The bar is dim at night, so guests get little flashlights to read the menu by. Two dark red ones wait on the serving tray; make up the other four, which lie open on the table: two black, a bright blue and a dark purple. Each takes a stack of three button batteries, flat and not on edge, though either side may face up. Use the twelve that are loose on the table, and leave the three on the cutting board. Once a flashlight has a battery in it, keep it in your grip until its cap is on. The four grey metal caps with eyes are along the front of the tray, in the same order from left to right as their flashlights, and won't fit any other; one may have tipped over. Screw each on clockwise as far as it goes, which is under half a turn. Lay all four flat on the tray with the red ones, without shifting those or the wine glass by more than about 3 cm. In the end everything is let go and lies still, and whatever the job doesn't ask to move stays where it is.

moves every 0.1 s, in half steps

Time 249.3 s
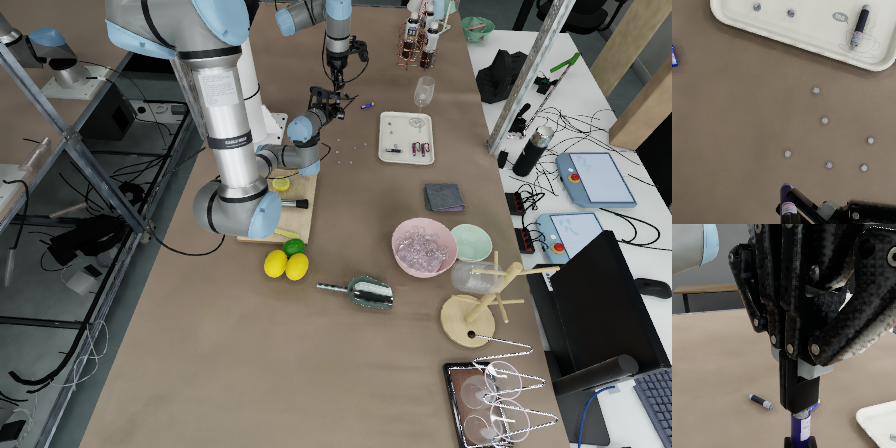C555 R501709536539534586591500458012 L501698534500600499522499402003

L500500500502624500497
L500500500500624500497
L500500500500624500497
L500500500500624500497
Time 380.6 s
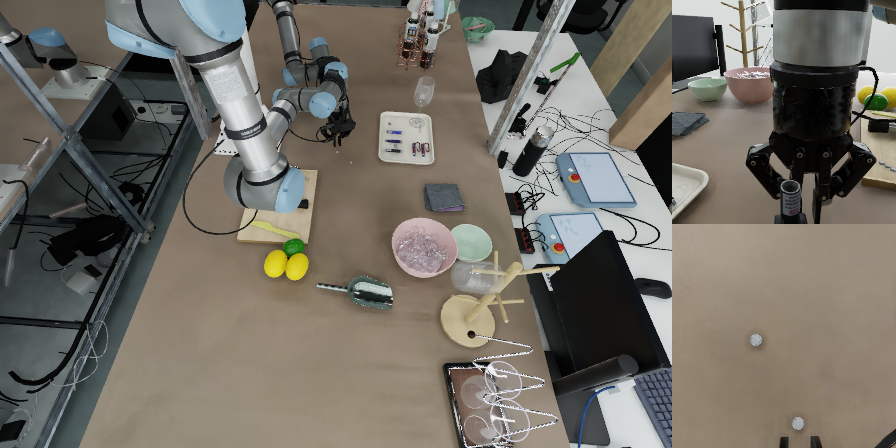C555 R501743517499600499404499473018 L501720539525535410404500474012

R500538500
R500536500
R500534500
R500528498
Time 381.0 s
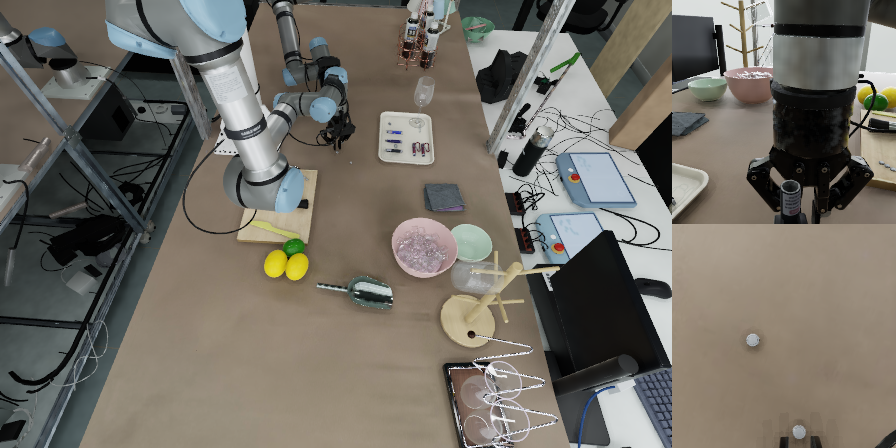C555 R501747517499600499404499473018 L501720539525535410404500474012

R500522498
R500516498
R500514500
R500510500
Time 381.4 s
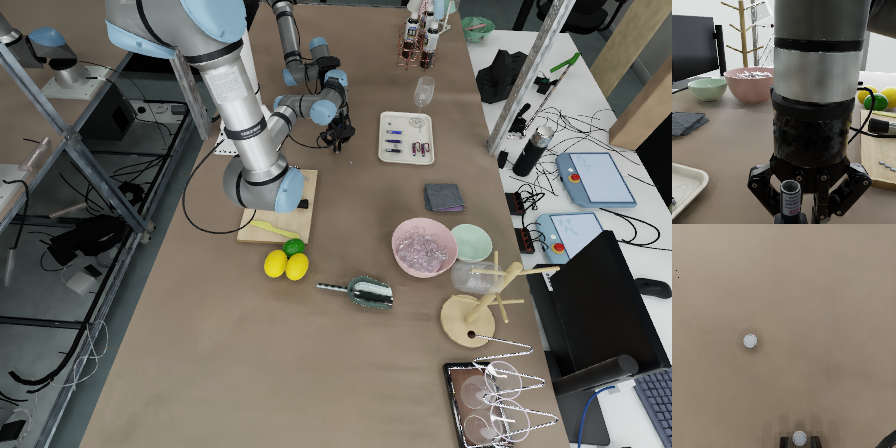C555 R501750517499600499404499473018 L501720539525535410404500474012

R500506500
hold
hold
R500500500500500500482
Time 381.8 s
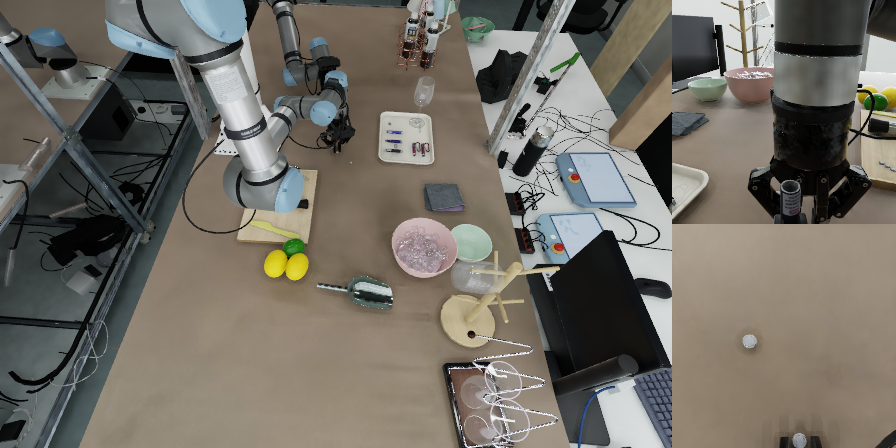C555 R501751517499600499404499473018 L501720539525535410404500474012

R500500500500500500482
R500500500500500500482
hold
R500500500500500500493
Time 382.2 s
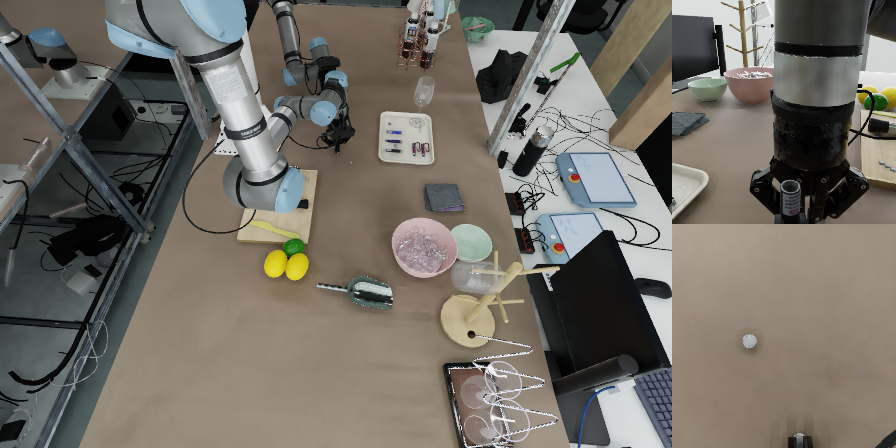C555 R501751517499600499404499473007 L501720539525535410404500474012

R500500500500500500493
R500488500500500500493
R500478500
R500450502
R500426506
R503394514
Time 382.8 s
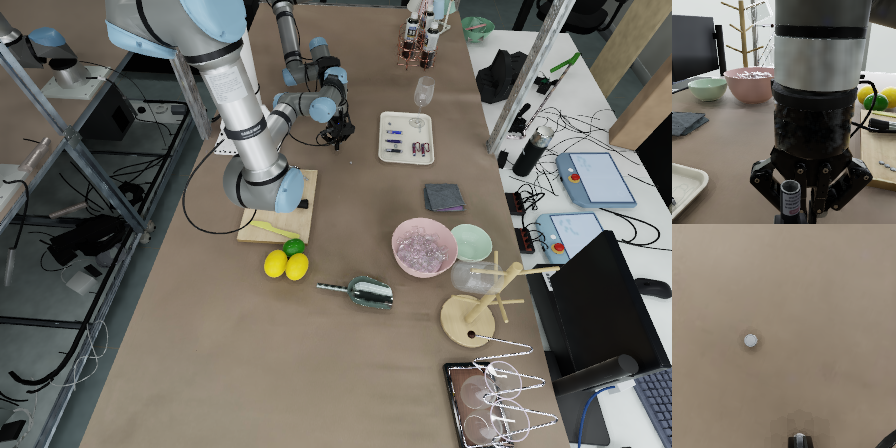C555 R501746517499600499404499473007 L501720539525535410404500474012

R501368522
R502354536
R501346546
R502348560
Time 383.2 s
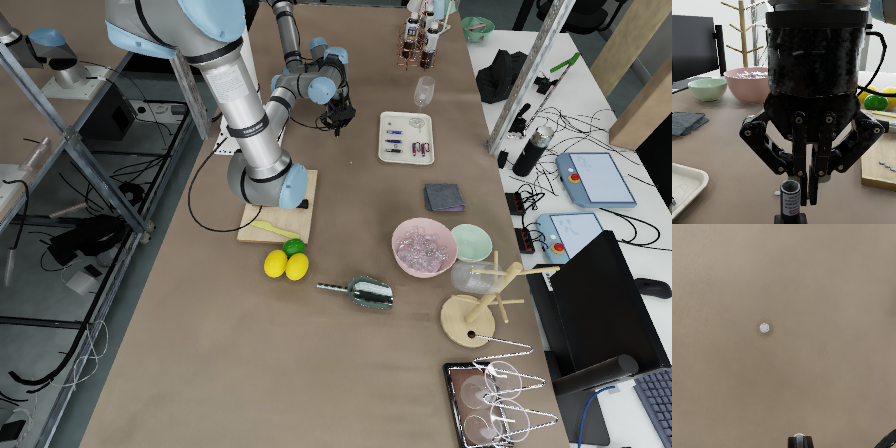C555 R501732520499600499404499473007 L501720539525535410404500474012

R501350572
R500358588
R501366600
R501386598
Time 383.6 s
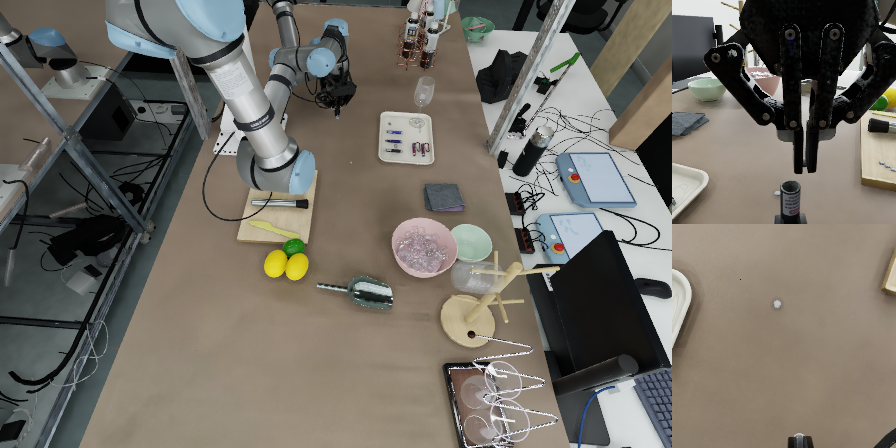C555 R501713531499600499404499473007 L501720539525535410404500474012

R500406592
R500436566
R499460544
R500478524
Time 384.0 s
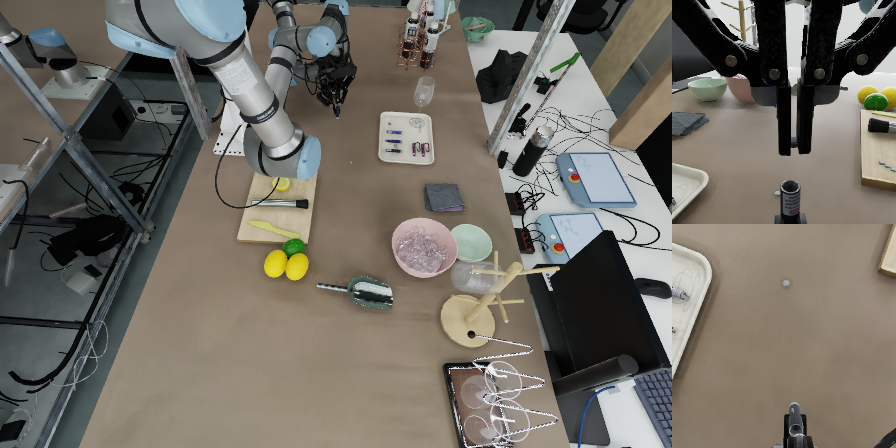C555 R501704540499600499404499473007 L501720539525535410404500474012

R499488512
R500496504
hold
R500502496
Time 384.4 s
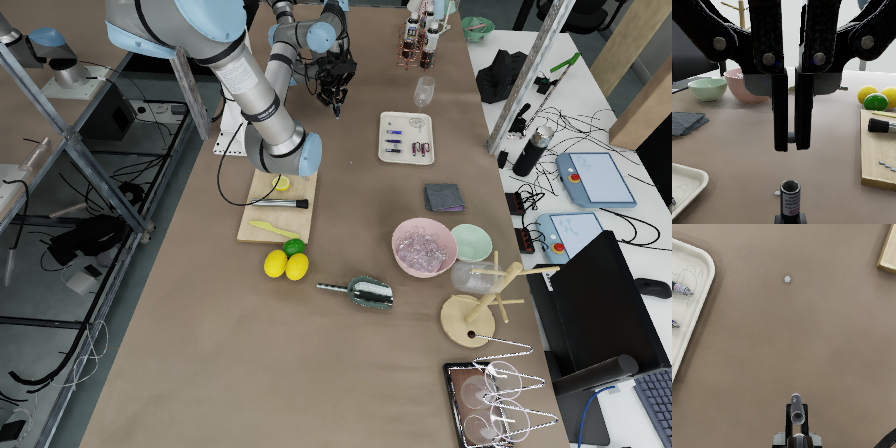C555 R501703541499600499404499473007 L501720539525535410404500474012

R500504496
R500504496
R500504496
R500504496
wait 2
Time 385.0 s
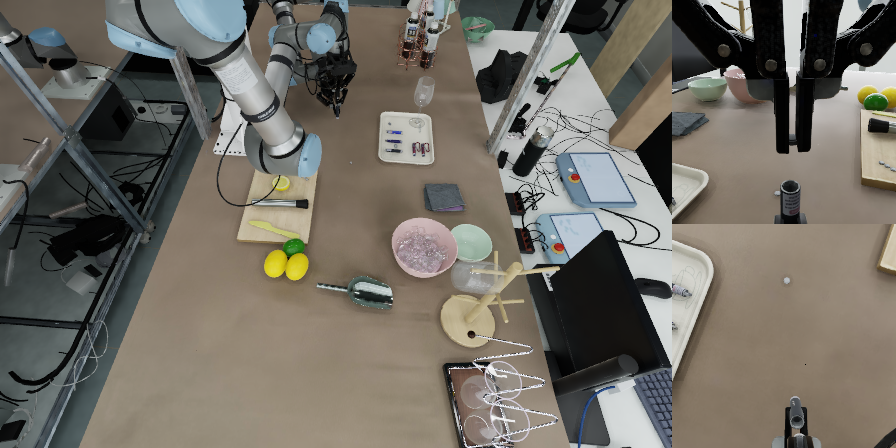C555 R501704541499600499404499473007 L501720539525535410404500474012

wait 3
R500514502
R500542502
R500558502
R500554500
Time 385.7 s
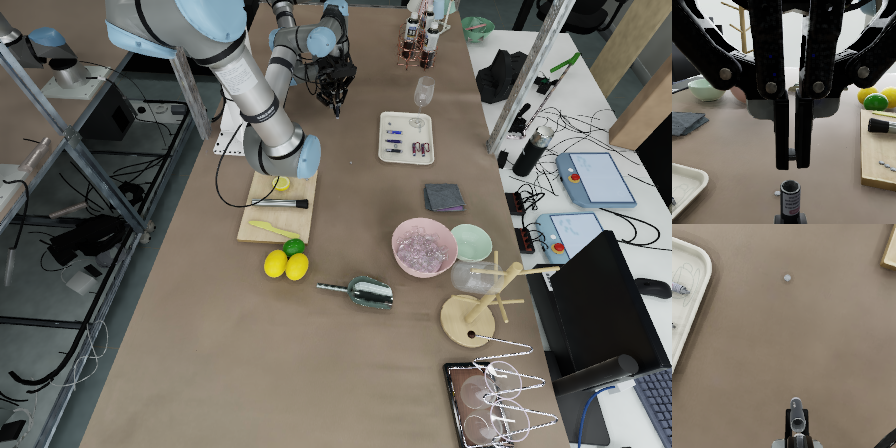C555 R501707541499600499404499473007 L501720539525535410404500474012

R500540500
R500524498
R500514498
R500506498
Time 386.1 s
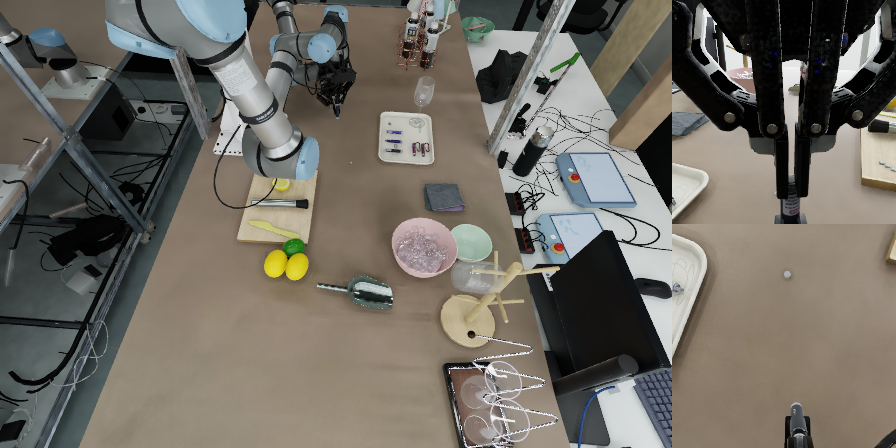C555 R501711541499600499404499473007 L501720539525535410404500474012

hold
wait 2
R500496500
R500496500
R500496502
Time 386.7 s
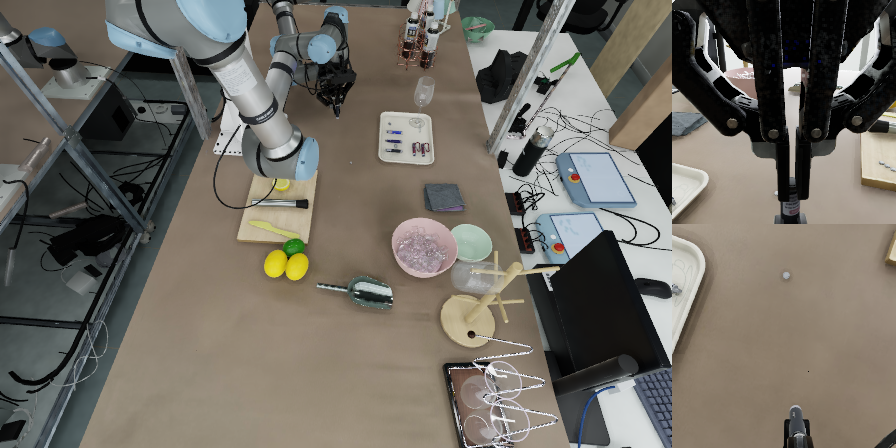C555 R501711541499600499404499473007 L501720539525535410404500474012

R500496502
R502496502
hold
hold
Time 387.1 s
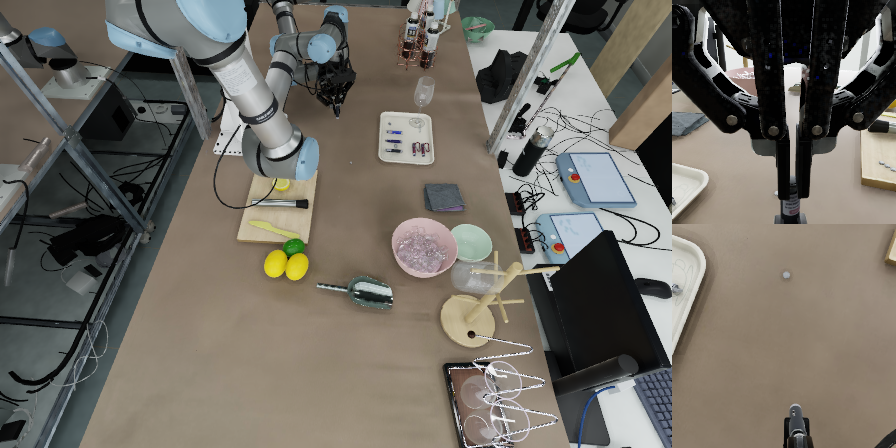C555 R501711541499600499404499473007 L501720539525535410404500474012

hold
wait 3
R500502500500500500514
R500502500500500500511
R498502500500500500511
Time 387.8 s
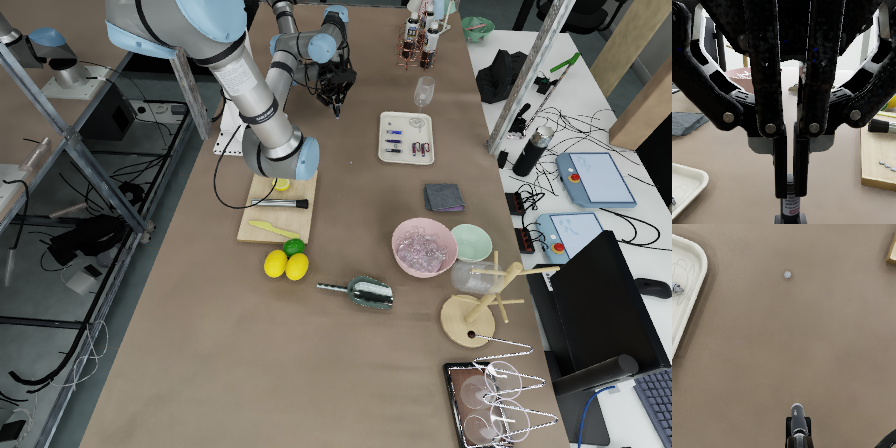C555 R501711541499600499404499473012 L501720539525535410404500474012

R498502500500500500511
R498492500
R498480500
R508462473
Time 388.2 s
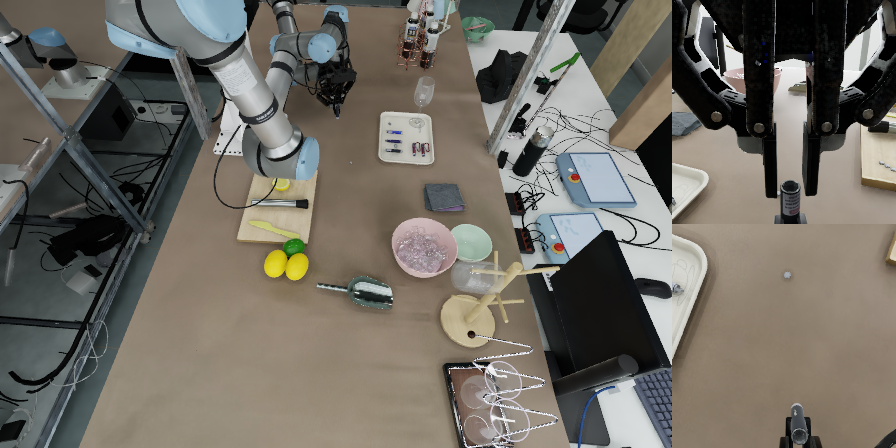C555 R501710541499600499404499473018 L501720539525535410404500474012

R517442449
R519448451
R513464459
R508478473
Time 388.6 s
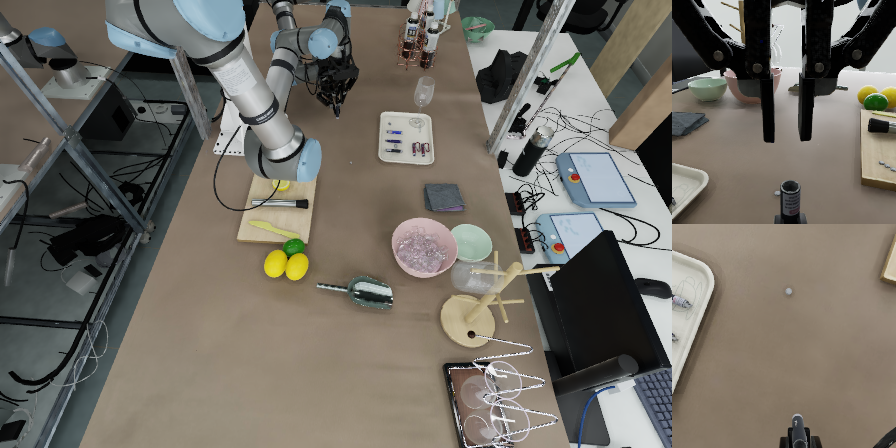C555 R503704536499600499404499473018 L501720539525535410404500474012

R503490486
R501494492
R502498496
hold
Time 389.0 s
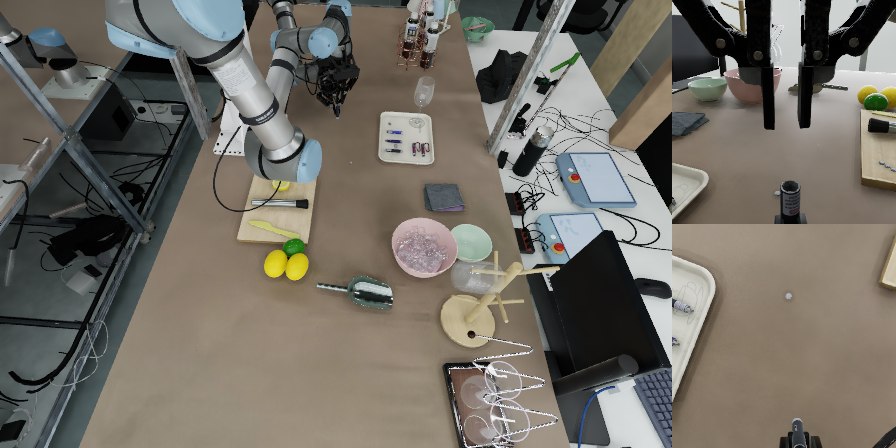C555 R503703535499600499404499473018 L501720539525535410404500474012

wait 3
R505518490
R524568462
R545632419
R561694370
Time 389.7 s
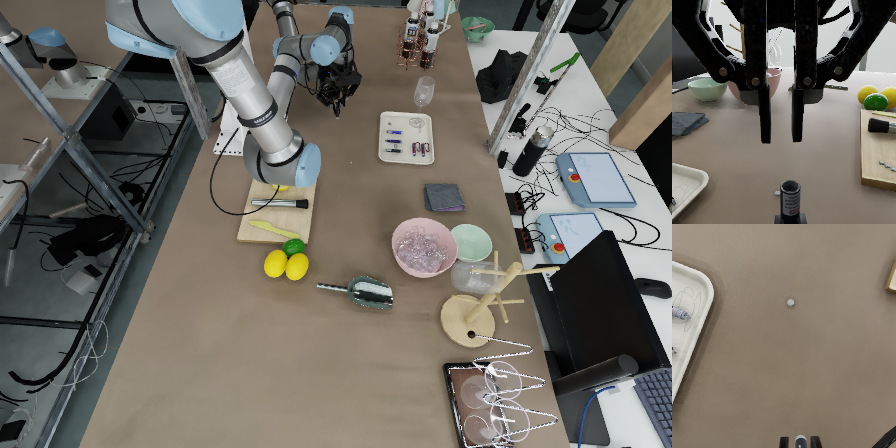C555 R506710530499600499404499473018 L501720539525535410404500474012

R552668382
R552686350
R545678341
R536654353
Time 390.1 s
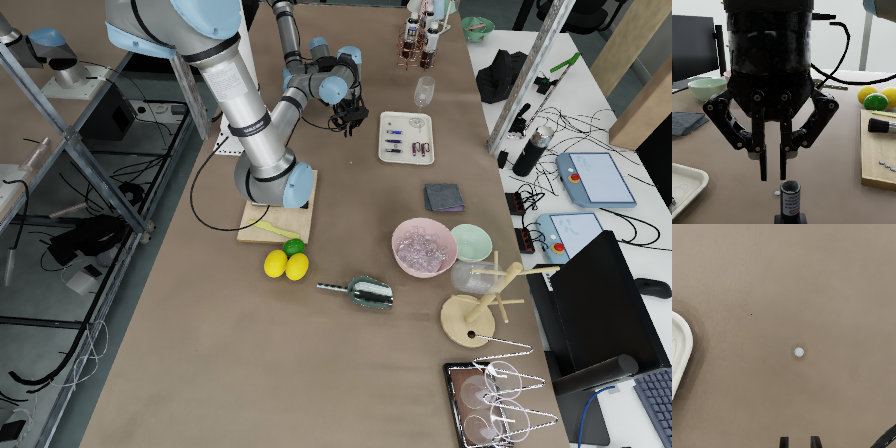C555 R512732514499600499404499473018 L501720539525535410404500474012

R525612388
R515570427
R507538459
R503520480
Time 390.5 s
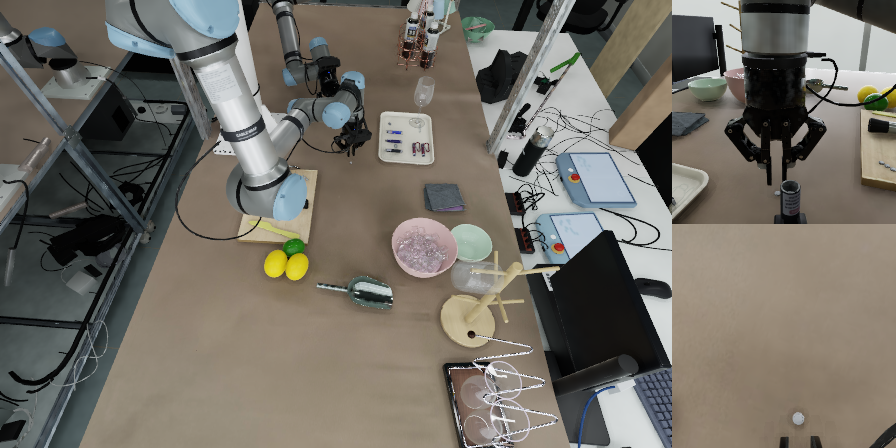C555 R514743503499600499404499473018 L501720539525535410404500474012

R502508494
hold
R498496506
R499494508
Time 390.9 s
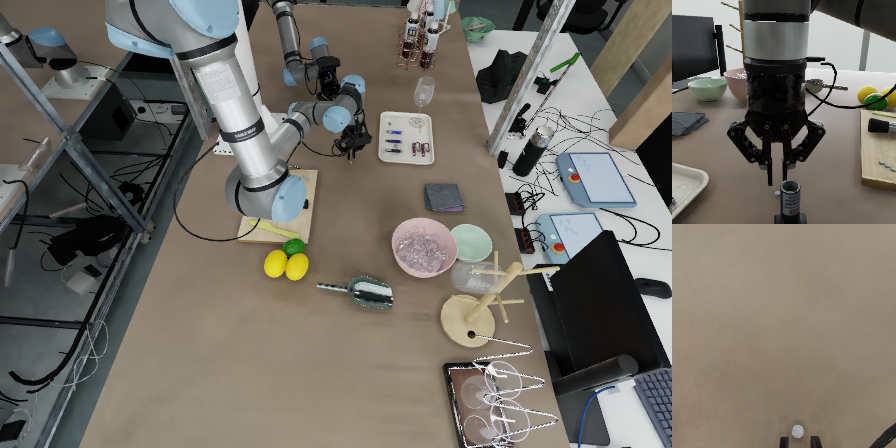C555 R515745501499600499404499473018 L501720539525535410404500474012

R499492508
R499492508
R499494508
R498496506
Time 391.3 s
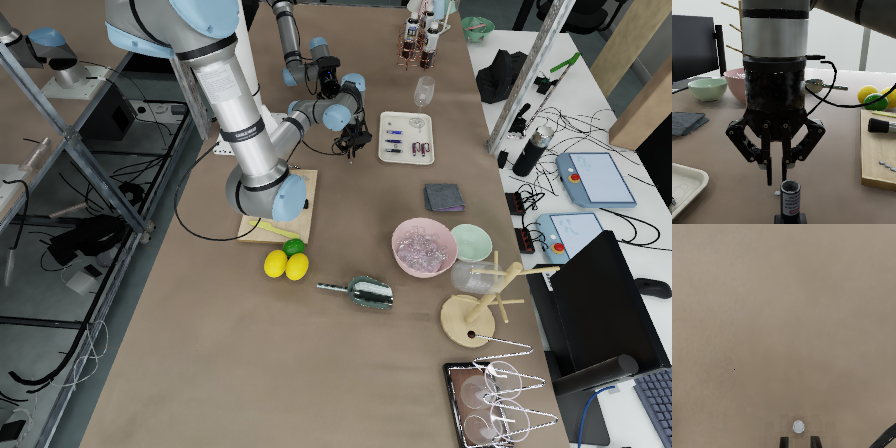C555 R515744502499600499404499473018 L501720539525535410404500474012

hold
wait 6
R500502496
R500502496
hold
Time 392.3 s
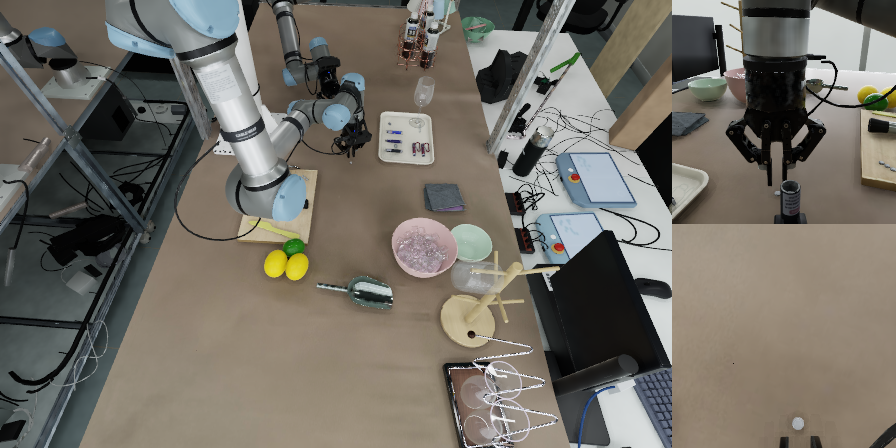C555 R515744502499600499404499473018 L501720539525535410404500474012

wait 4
R502512502
R502524502
R502522502
R500526502
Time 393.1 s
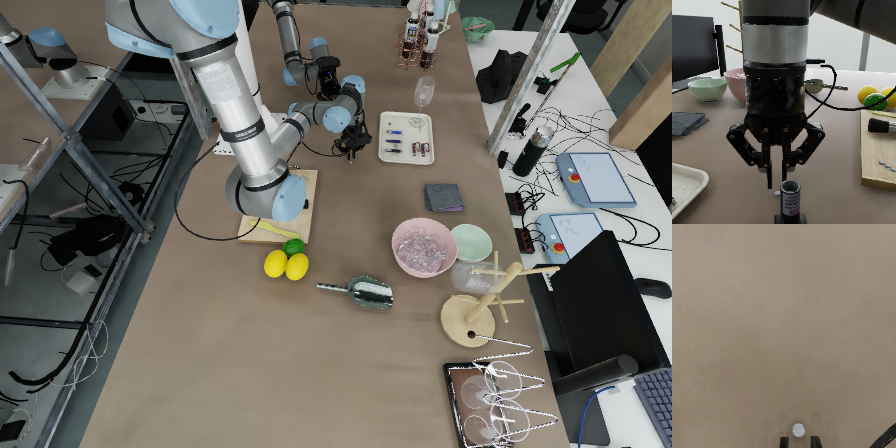C555 R515746502499600499404499473018 L501720539525535410404500474012

R498528504
R498526504
R498526504
R498520504
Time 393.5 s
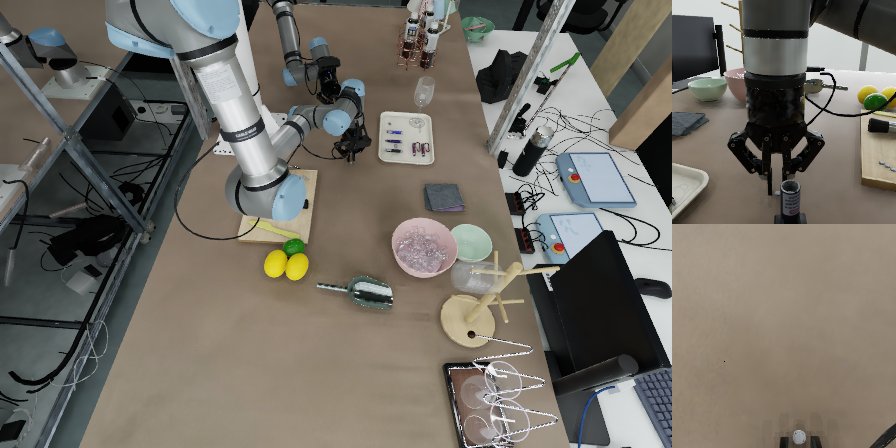C555 R515749502499600499404499473018 L501720539525535410404500474012

R500516504
R500510504
R500508504
R498504504
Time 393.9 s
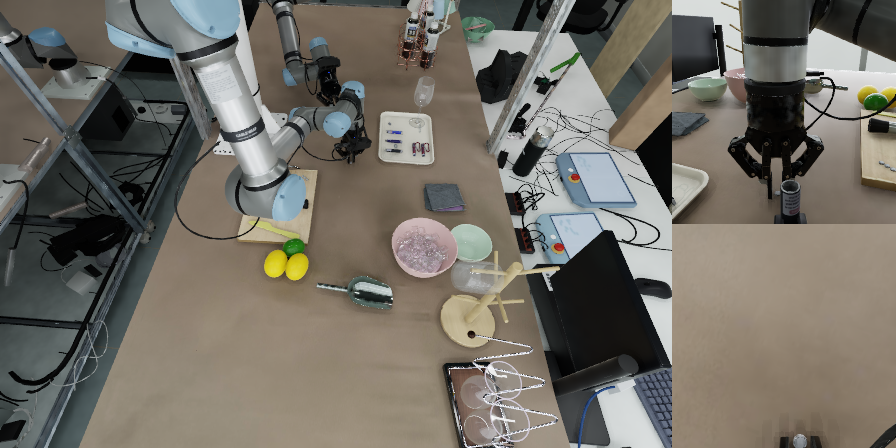C555 R515750502499600499404499473018 L501720539525535410404500474012

R498502504
hold
hold
R500500502500500500482
R500500502500500500482
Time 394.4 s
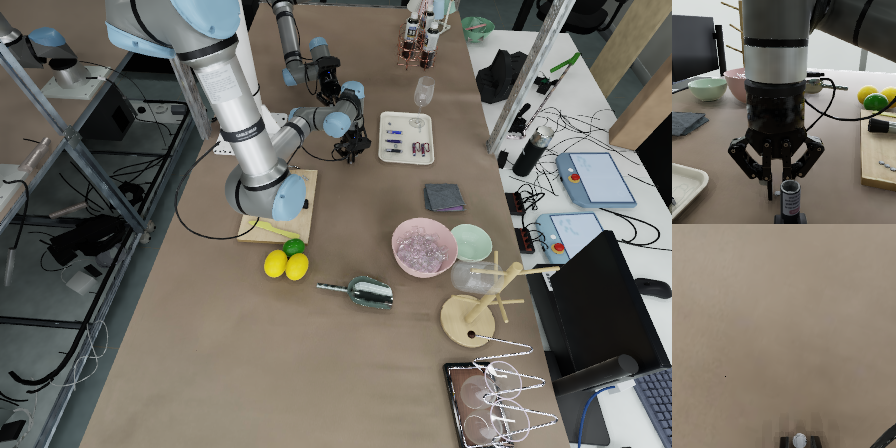C555 R515751502499600499404499473018 L501720539525535410404500474012

R500500500500500500482
hold
R500500500500500500493
R500500500500500500493
R500488500500500500493
R500476502
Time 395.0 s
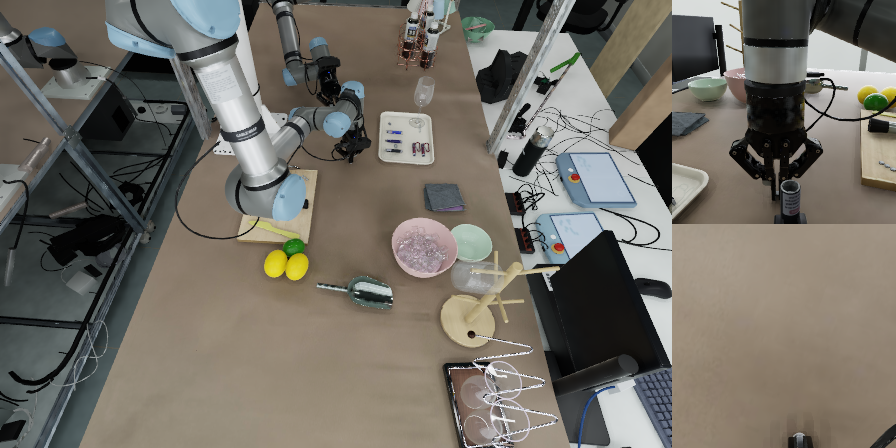C555 R515751502499600499404499473007 L501720539525535410404500474012

R497444510
R493416520
R487386543
R478364564
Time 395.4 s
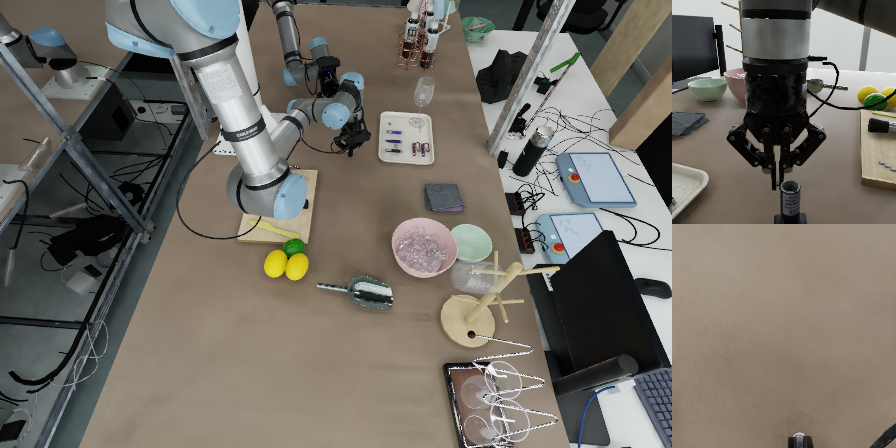C555 R514742505499600499404499473007 L501720539525535410404500474012

R470354586
R465352603
R470386584
R466392594
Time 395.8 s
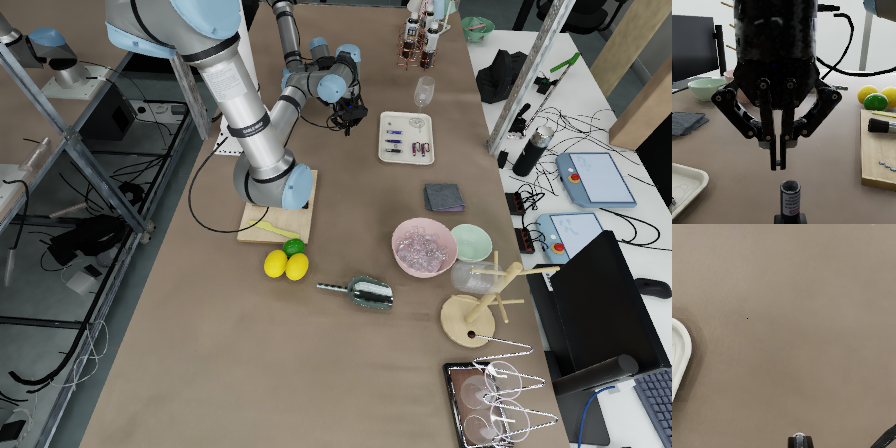C555 R511727514499600499404499473007 L501720539525535410404500474012

R463394603
R458390617
R453384629
R461410603
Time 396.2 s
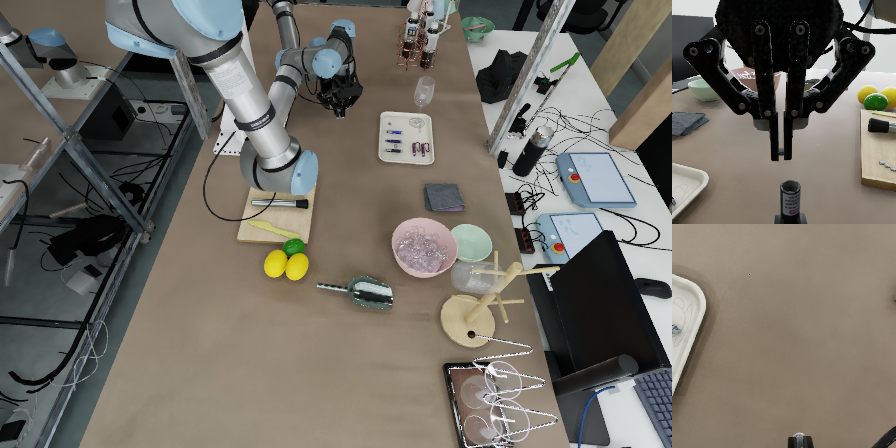C555 R506715527499600499404499473007 L501720539525535410404500474012

R466422590
R469434580
R478452558
R485468539
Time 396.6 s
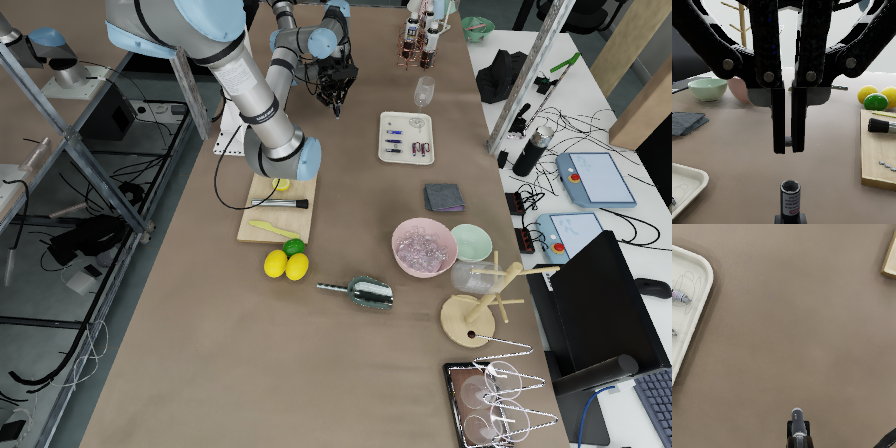C555 R502705539499600499404499473007 L501720539525535410404500474012

R491484521
R497492510
R498498504
hold
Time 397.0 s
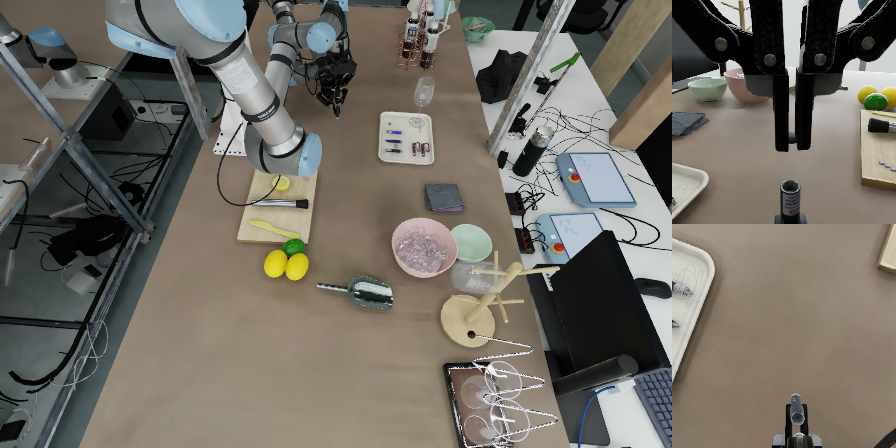C555 R501703541499600499404499473007 L501720539525535410404500474012

R502502496
R502504496
R502504496
R502504496
R502502496
hold
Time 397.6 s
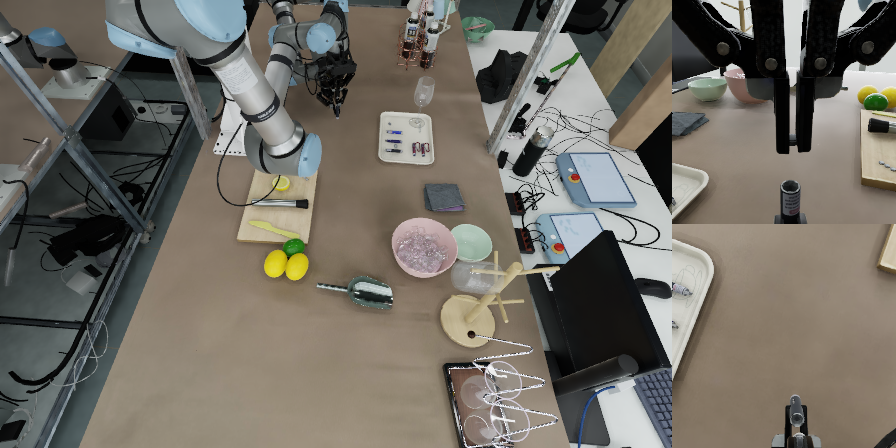C555 R501703541499600499404499473007 L501720539525535410404500474012

hold
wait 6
R500516502
R500544502
R498560502
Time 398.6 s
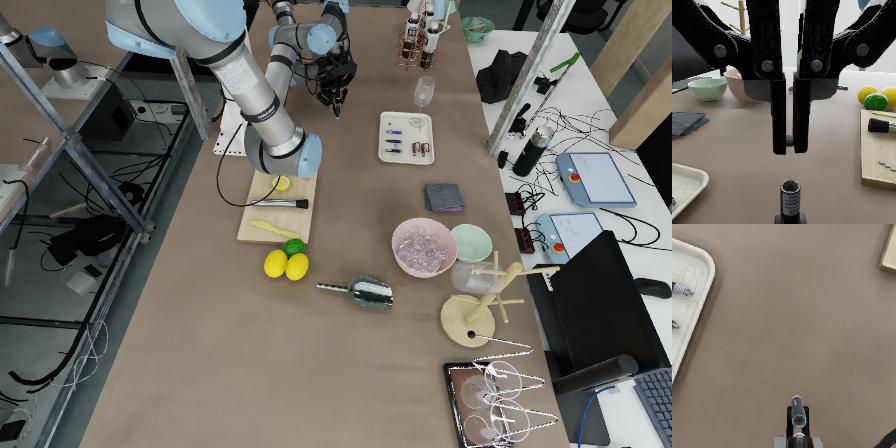C555 R501704541499600500404499473007 L501720539525535410404500474012

R498558500
R498544500
R498528498
R498516498
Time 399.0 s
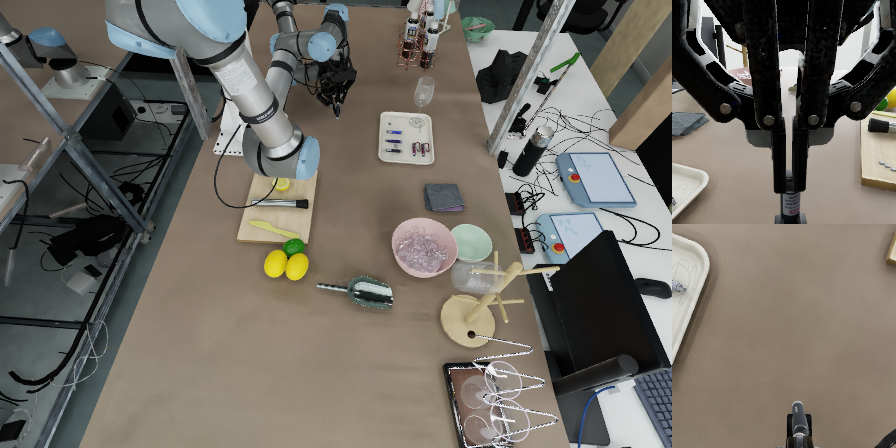C555 R501710541499600500404499473007 L501720539525535410404500474012

R498510498
R498508498
R498506500
R498504500
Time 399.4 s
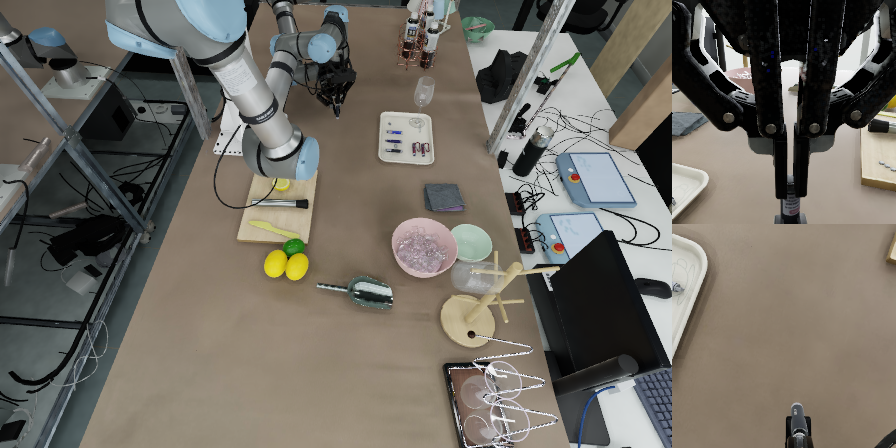C555 R501711541499600499404499473007 L501720539525535410404500474012

hold
hold
hold
hold
R502498500500500500514
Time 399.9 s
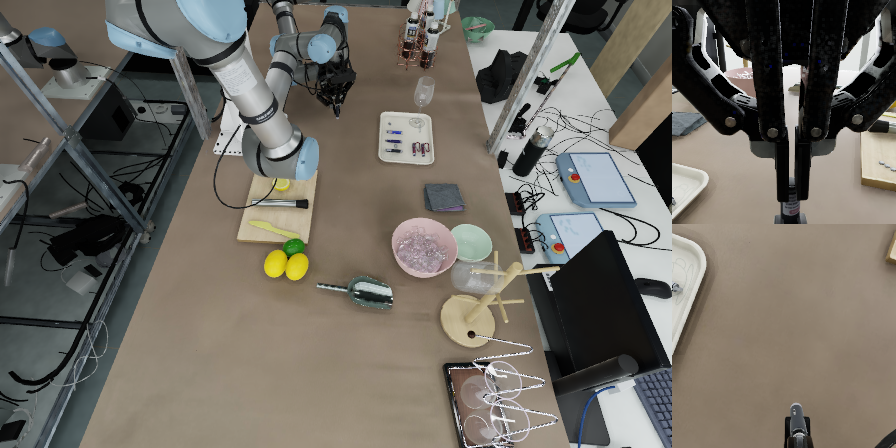C555 R501711541499600499404499473007 L501720539525535410404500474012

R502498500500500500511
R502498500500500500511
R500498500500500500511
R500480500
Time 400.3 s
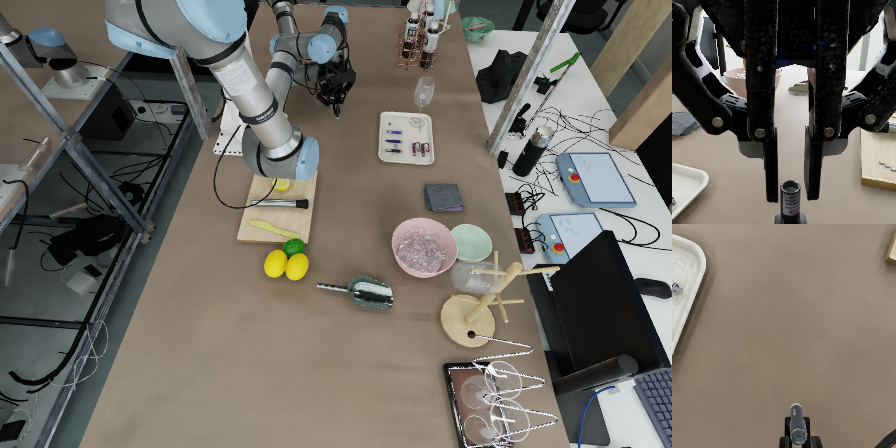C555 R501711541499600499404499473019 L501720539525535410404500474012

R502464500
R502430502
R502404502
R500418502
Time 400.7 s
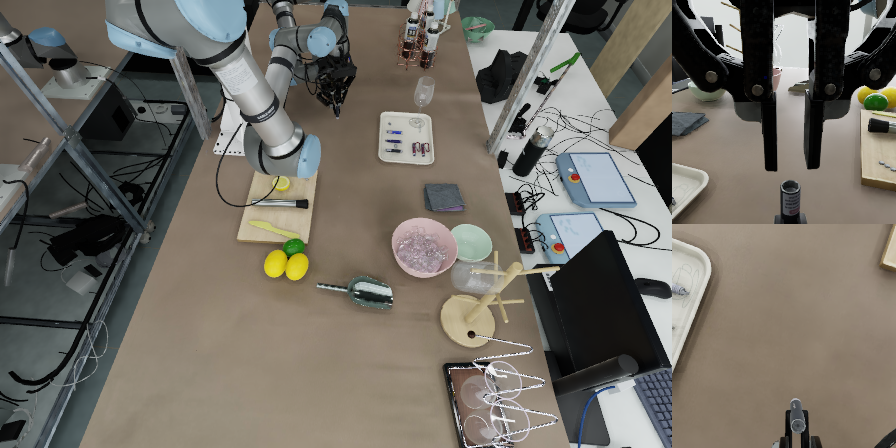C555 R501705541499600499404499473018 L501720539525535410404500474012

R500438500
R500464500
R500480500
R500490502
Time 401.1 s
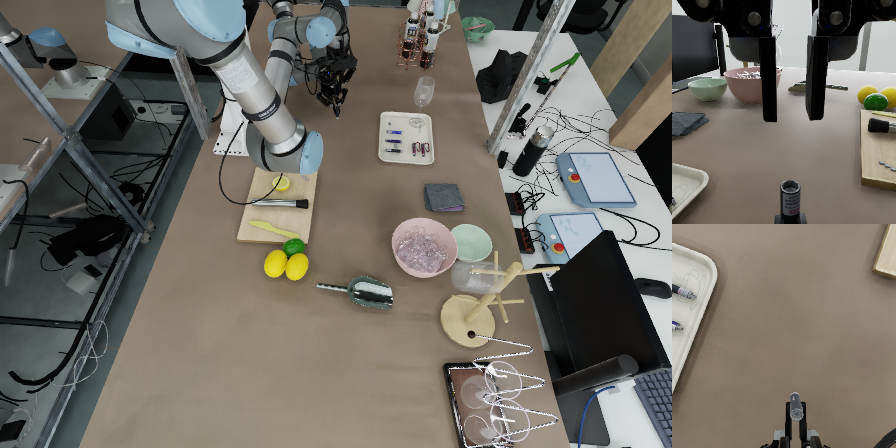C555 R501699541499600499404499473018 L501720539525535410404500474012

R500494502
R500496502
hold
hold
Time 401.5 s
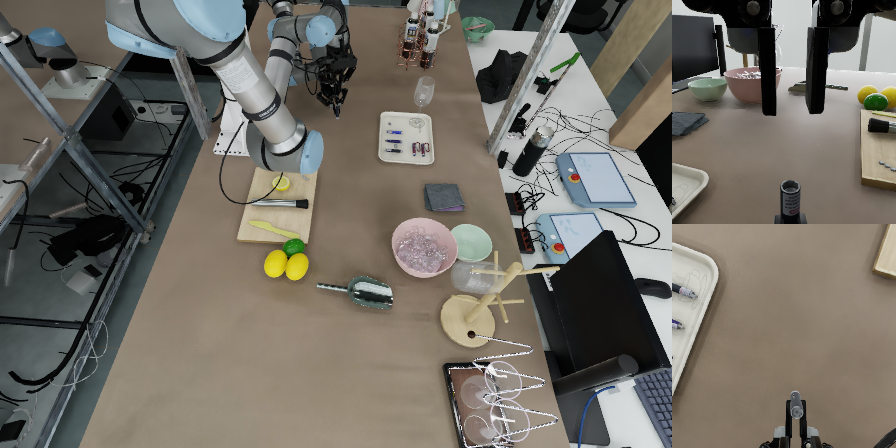C555 R501698541499600499404499473018 L501720539525535410404500474012

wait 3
R502502500500504500500
R508504503500512500500
R521508509500526500500
R533514514500542500500
R547516519500558500500
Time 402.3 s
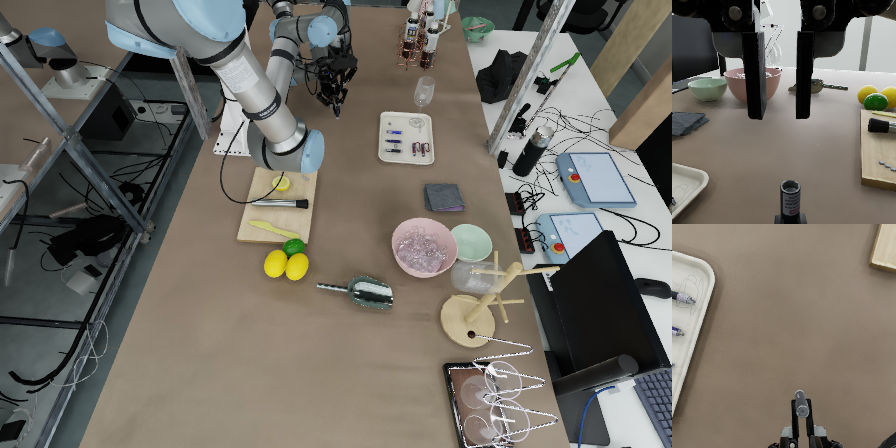C555 R503699542499600499402499482018 L501720539525535410404500474012

R558520524500572500500
R568522526500584502500
R576524527500592502500
R580524525500596502500
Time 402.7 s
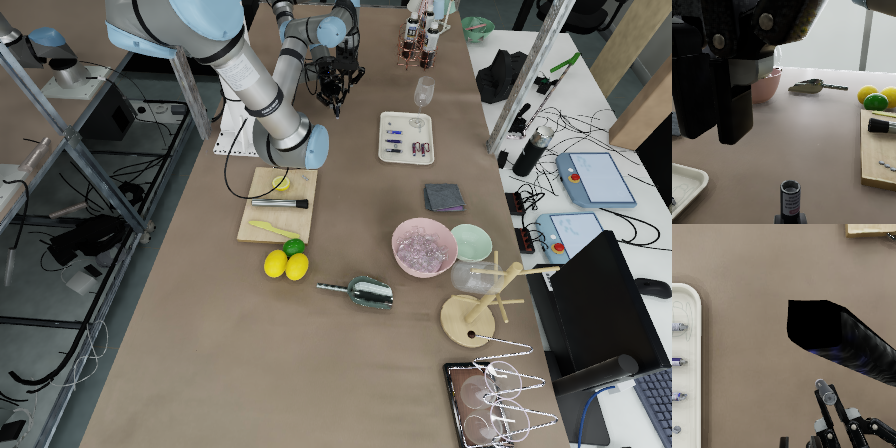C555 R510701545499600500401499515018 L501720539525535410404500474012

R584524522500598502500
R582522521500594500500
R577520517500588500500
R569516513500580500500
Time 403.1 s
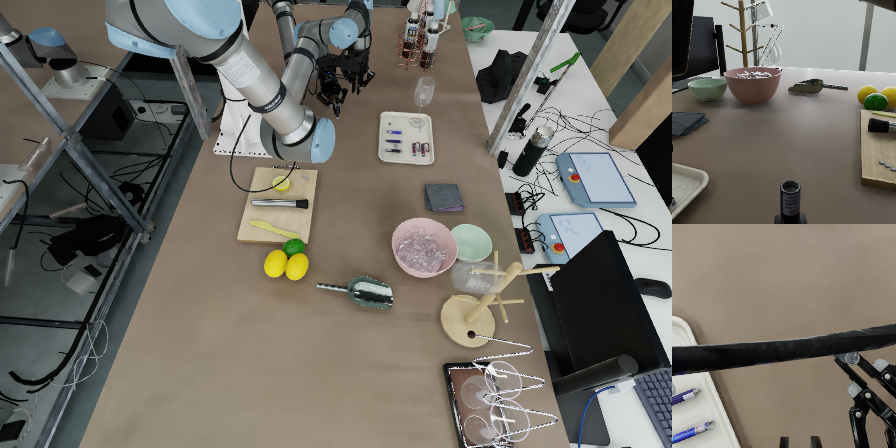C555 R519704547499600500412498548018 L501720539525535410404500474012

R557512510500566500500
R543510507500550500500
R528506504500532500500
R516504503500518500500
